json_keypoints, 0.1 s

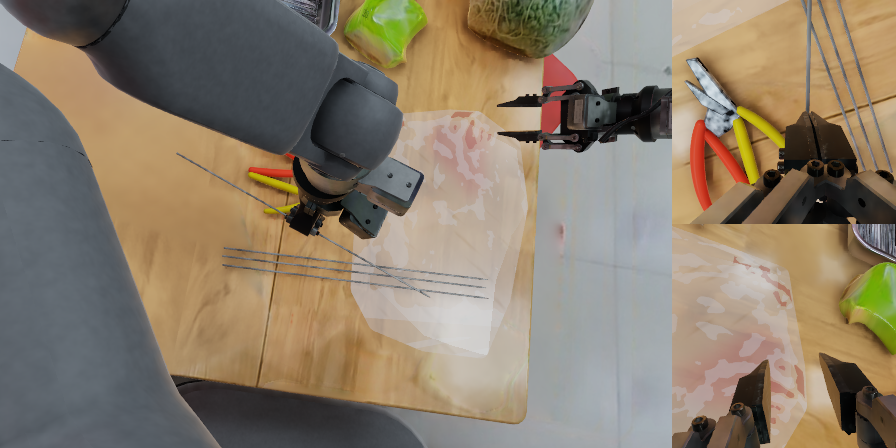R 533 -145 104, 11 67 -73, 87 29 40, 36. L 336 99 60, -5 -11 -99, -95 32 1, 2. Camera 103 228 848, 29 -20 -94, 14 -96 25
{"right": {"points": [519.4, -225.7, 192.2, 508.7, -153.3, 93.0, 557.5, -136.9, 115.7]}, "left": {"points": [341.2, 112.0, 179.2, 325.3, 102.3, 60.2, 346.3, 95.4, 60.0]}}

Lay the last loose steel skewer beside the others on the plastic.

{"right": {"points": [519.3, -225.7, 192.2, 509.1, -153.2, 93.2, 557.0, -137.1, 115.5]}, "left": {"points": [328.5, 51.6, 172.4, 316.5, 35.8, 53.7, 336.5, 34.1, 53.6]}}
